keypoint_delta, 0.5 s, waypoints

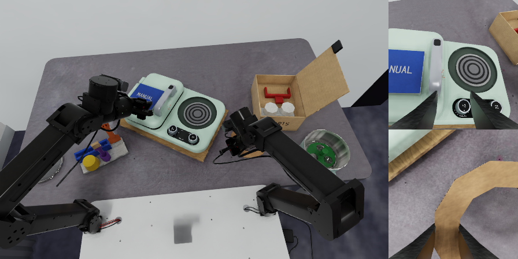R 146 768 368, -12 95 28, 91 -1 41, 23. L -162 584 433, 47 60 64, 87 -20 -45, 35. Camera 865, -1 87 50, 100 1 0

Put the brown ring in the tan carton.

R549451526516498516488498500 L500500500503500499495501503
